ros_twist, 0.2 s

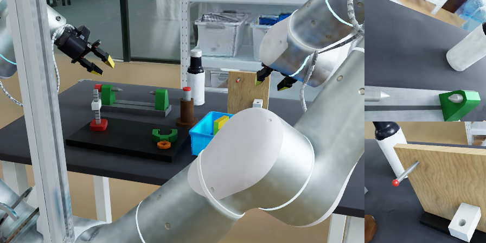R 673 -284 165, 51 54 -67, 49 -82 -28, 68. L 692 244 170, 48 -56 -67, -18 -81 55, 53. Camera -563 -394 560, 88 27 -39, 29 -96 -1

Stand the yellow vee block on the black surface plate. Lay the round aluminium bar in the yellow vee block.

right_twist: {linear: {x: -0.188, y: 0.041, z: -0.078}, angular: {x: -0.39, y: -0.33, z: 1.00}}
right_gripper: {position: 0.068}
left_twist: {linear: {x: 0.010, y: -0.134, z: 0.000}, angular: {x: -0.67, y: 1.01, z: 0.47}}
left_gripper: {position: 0.052}
